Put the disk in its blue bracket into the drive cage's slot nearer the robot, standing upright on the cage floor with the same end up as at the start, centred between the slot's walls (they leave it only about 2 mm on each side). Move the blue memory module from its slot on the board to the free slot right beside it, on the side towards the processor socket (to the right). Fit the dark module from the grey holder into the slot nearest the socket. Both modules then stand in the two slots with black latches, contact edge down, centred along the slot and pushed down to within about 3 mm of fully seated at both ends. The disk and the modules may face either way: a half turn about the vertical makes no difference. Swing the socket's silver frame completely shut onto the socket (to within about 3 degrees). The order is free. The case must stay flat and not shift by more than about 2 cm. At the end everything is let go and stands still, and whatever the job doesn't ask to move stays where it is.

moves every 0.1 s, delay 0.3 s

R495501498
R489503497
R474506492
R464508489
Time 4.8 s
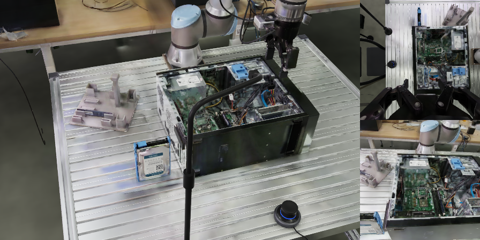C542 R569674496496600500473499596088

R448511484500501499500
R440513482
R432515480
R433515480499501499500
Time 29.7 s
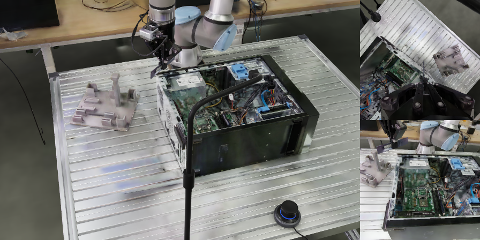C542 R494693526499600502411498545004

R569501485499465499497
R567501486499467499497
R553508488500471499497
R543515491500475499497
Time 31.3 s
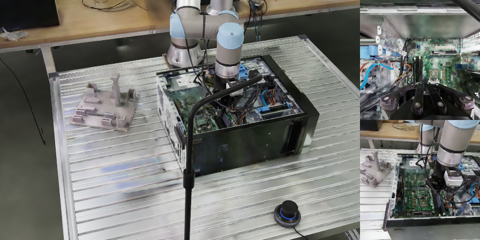C542 R538738517500600500404499471004

R501517501
R501514501
R501509502
R501505502
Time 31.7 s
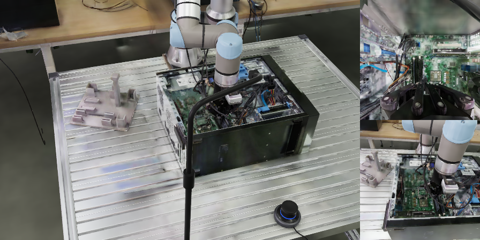C542 R538744517500600499404499471004

R501502502
R501502501
R501502501
R501502501
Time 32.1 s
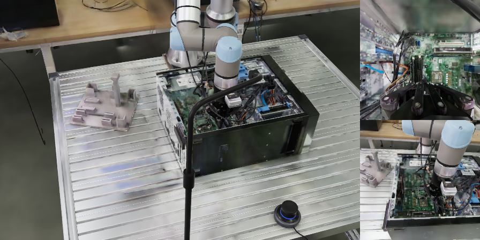C542 R538746517500600500404499471004

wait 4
R501500499501500499497
R501501498501500498497
R500501498
hold
hold
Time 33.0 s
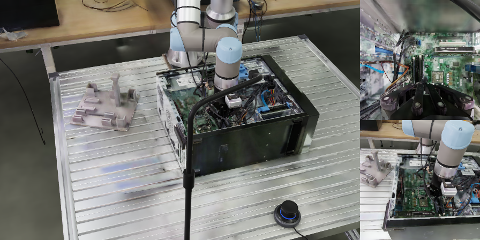C542 R539746517501600501404501471004

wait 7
R500501500
R500502500
R500502500
R500502500
R500502500
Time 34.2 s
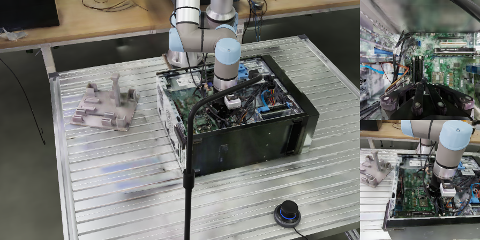C542 R538747517501600501404502471004

hold
R500501501500501500497
hold
R500501500
